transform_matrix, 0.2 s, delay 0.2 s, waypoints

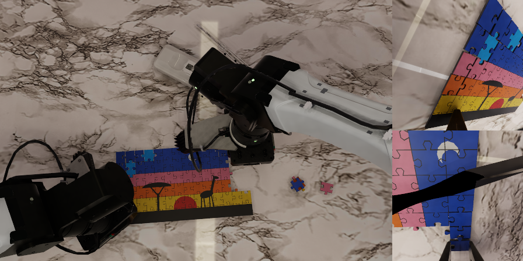R 255 -93 15, 0 1 -100, 100 10 0, 19. L 143 88 17, 20 -43 -88, 52 -71 47, 0. Camera -2 -4 859, 32 -1 -95, 2 -100 2
right matrix: -0.095 0.995 -0.001 0.255 0.995 0.095 0.005 -0.093 0.006 -0.001 -1.000 0.015; gripper: 0.019
left matrix: 0.829 0.523 0.196 0.143 0.552 -0.712 -0.433 0.088 -0.087 0.468 -0.880 0.017; gripper: 0.000

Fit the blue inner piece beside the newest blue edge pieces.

right matrix: -0.096 0.995 -0.001 0.255 0.995 0.096 0.005 -0.093 0.006 -0.001 -1.000 0.022; gripper: 0.027
left matrix: 0.829 0.528 0.185 0.141 0.553 -0.721 -0.417 0.094 -0.087 0.448 -0.890 0.011
